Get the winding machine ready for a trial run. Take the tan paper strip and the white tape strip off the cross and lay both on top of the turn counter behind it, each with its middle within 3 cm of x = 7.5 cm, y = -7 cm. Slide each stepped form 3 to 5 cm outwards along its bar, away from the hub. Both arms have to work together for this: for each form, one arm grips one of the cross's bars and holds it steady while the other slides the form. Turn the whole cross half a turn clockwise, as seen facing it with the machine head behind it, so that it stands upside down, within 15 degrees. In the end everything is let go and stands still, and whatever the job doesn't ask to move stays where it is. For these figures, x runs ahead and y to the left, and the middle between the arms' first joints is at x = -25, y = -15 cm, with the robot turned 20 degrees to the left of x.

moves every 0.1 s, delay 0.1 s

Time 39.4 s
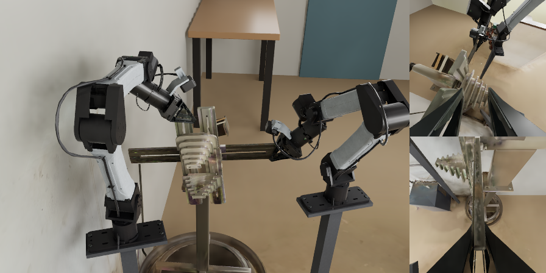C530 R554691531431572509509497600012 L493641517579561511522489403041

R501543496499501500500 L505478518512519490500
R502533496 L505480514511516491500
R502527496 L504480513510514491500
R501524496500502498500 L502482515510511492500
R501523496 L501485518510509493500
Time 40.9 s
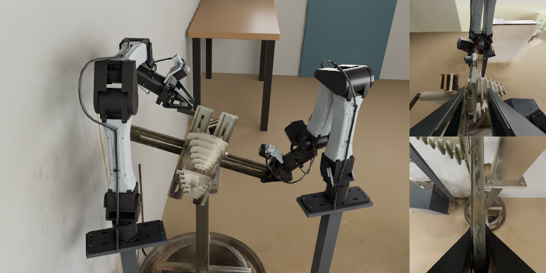C530 R549709532427568508509497600012 L493636527585551492490500400040

R506505495500502497500 L502491504501500497500
R506505496 L502493502
R506504496 L502495501
R506504496 L501497500
R505504496 L501498500
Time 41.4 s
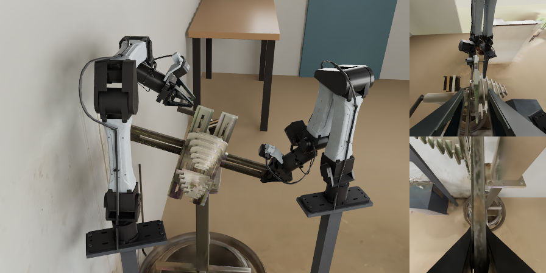C530 R549709532428568510510496599012 L493634528586550492490502401040

R504503498
R504503498
R504503498
R504503499
R503503499 L509509500
R504503499 L519517499
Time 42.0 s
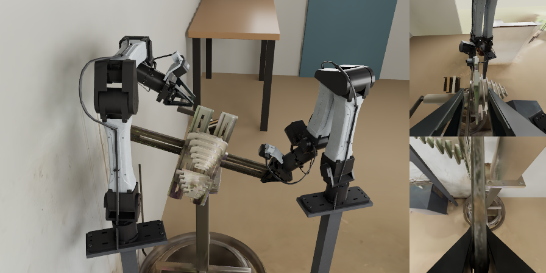C530 R549709532428569510510496599012 L493634528587549493490503401040

R504503498 L526524494497500500500
R504503498 L528523487493499501500
R503503499 L522515486493498501500
R503502499 L516511487493498501500
R504503498 L508507489495498502500
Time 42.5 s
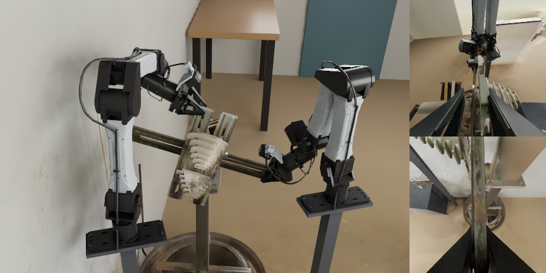C530 R549709532428569510510496599012 L503642530587548493489505401040

R504503499 L504504490496498502500
R503503499 L502501491498499502500
R503503499 L502501491
R504503498 L502501491499500502468
R504503498 L501501491499500502468
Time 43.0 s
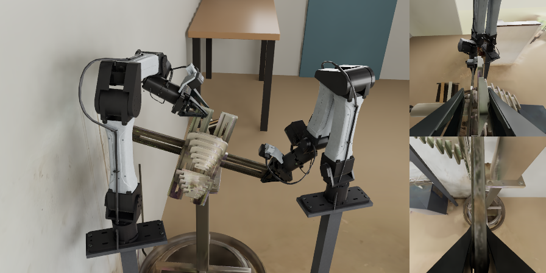C530 R549709532428569510510496599012 L504643529587548492490501400022

R504503499 L500501494500500502486
R503503499
R503502499
R504503499
R501501500500500500528
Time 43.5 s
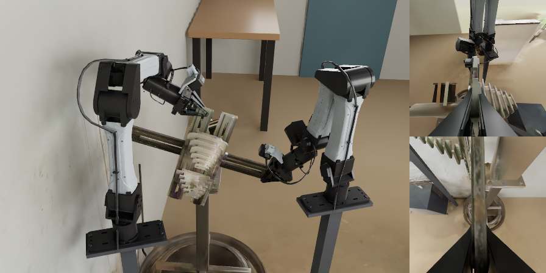C530 R549709532428569510510496599012 L504643527586550492490502401010

R499500501500500501528
R503490502500500501514
R507480504
R511465510505499503500
R512457511507497505500
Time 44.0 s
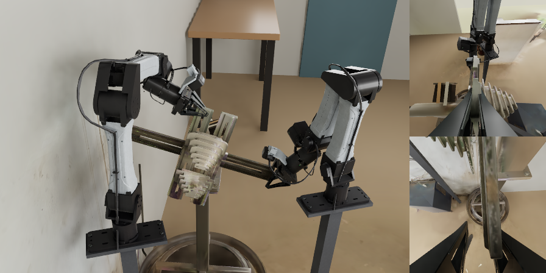C530 R555708528433574507514503599040 L504643527586550492490502401010

R509456512509495507500
R505453521512494506500 L506501500499499502500
R505450532514494504500 L511502500500499505500
R506448540516495503500 L514503499499499506500
R507449542517495501500 L520505499499499509500
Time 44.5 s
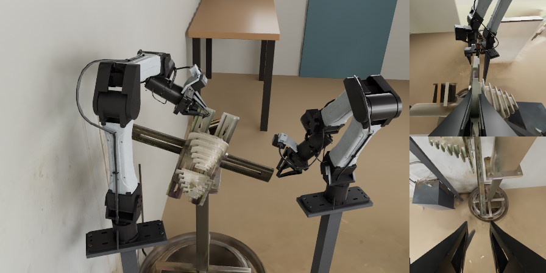C530 R562695530434575507514503599040 L506644527584554493490503401009

R507452542516496499500 L525507498499499512500
R508452544516496498500 L529509498498499514500
R507463537514497498500 L522508499498499511500
R509466536513498497500 L523510499498499510500
R511465535511499496500 L525512499498499511500
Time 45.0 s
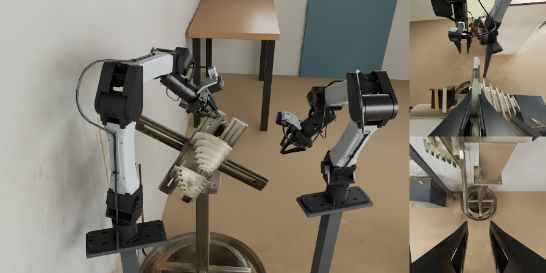C530 R565683540436576513511493599040 L513646526576565496491505401009

R513459541512499495500 L530515498497499513500
R510466534511499496500 L525514499497500510500
R511466534511499496500 L524516499497500510500
R513464534510499495500 L524518499497500511500
R514459540512499494500 L528521499497500513500
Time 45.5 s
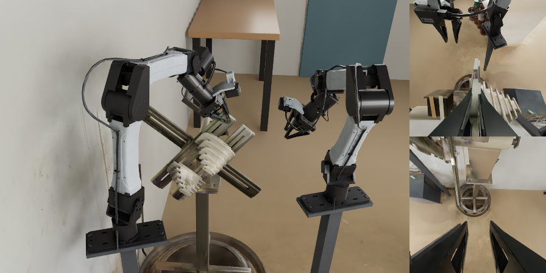C530 R569672549442579517511487598040 L521650525565576498491505401010

R511466533511499495500 L523519499497500510500
R507478523509499497500 L525524500498499513500
R505487515506499499500 L528530499498499517500
R503489512505499500500 L524527500498499515500
R503488512505499501500 L524533500499498516500
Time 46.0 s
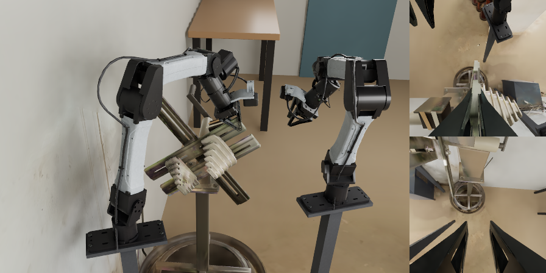C530 R572666556446581522510480598040 L531658525547588499490504401009

R502487512505499501500 L523536500500498518500
R502487512505499501500 L519532501499498515500
R500490509504499501500 L519538501499498516500
R499494505 L518541501499498518500
R499497502 L514536501500498515500
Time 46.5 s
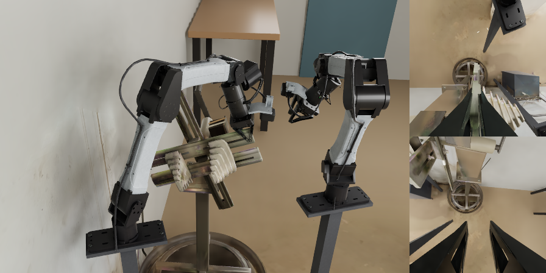C530 R573663559446581524509477597040 L538667524528596500490503401009

R499498501 L512540501500498515500
R499498500 L510541501500498517500
L508539502499499515500
L506536502499499511500
L503526502499499506500
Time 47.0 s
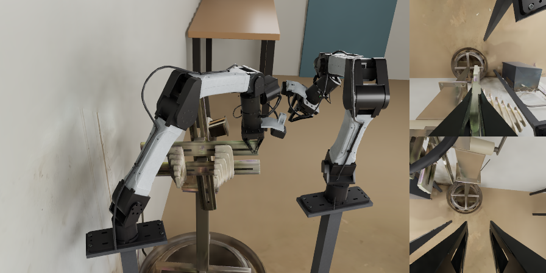C530 R573663559445580525509476597040 L542678524512599502490503401009

L501518501499499504500
L500516501499499504500
L500516501499499504500
L499508501499499504531
L497500501499499504531
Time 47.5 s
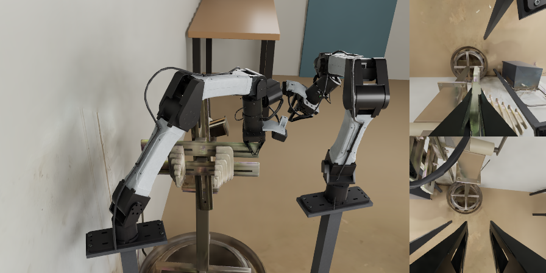C530 R573663559445580524509476597040 L542679524511599502491503400017

L496488502499501499516
L496476503500502494500
L492464498501502487500
L489451493503503481500
L487451493503503483500
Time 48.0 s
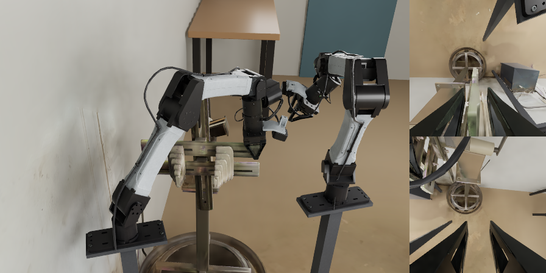C530 R573663559445580525509476597040 L542677524516599501493503400039

L486459483506505485500
L485474476508506488500
L482481471508506491500
L488483479506505494500
L490485482506505495500
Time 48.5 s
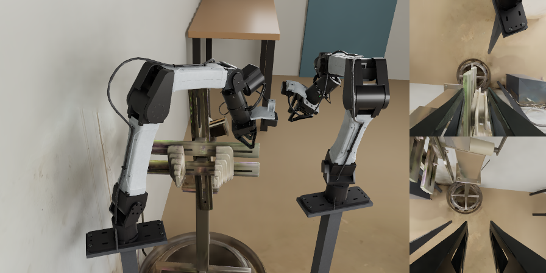C530 R573663559445580525509476597040 L537663517537592512494515401039

L491489485506504496500
L489490484506504497500
L490488487506503496500
L490489490506502497500
L490492491505502498500
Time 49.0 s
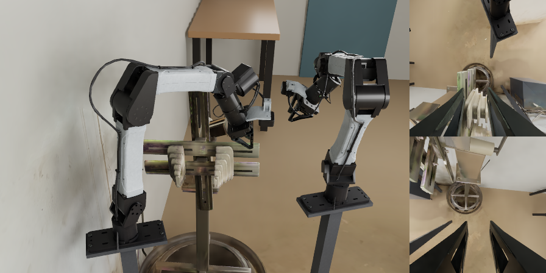C530 R573663559445580525509476597040 L536660512545588516493521403039

L491493492505502499500
L491493493505502499500
L492492493505501499500
L492494495504501500500
L493495497504501501500
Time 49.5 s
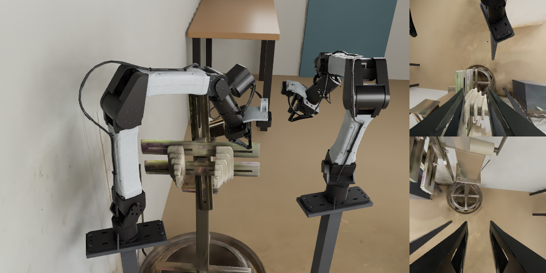C530 R573663559445580525509476597040 L535658509548586519493525403039

L494497500503501501500
L494498500503502501500
L494497500503502501500
L494497499503502501500
L495497500
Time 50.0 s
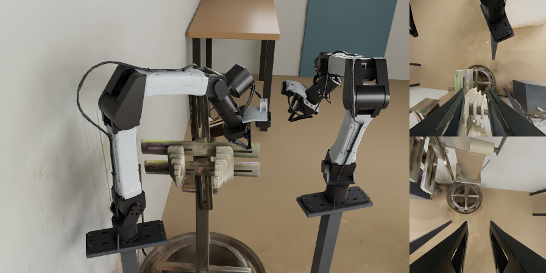C530 R573663559445580525509476597040 L534658509548586520494526404039

L496499500
L498501500
hold
hold
hold
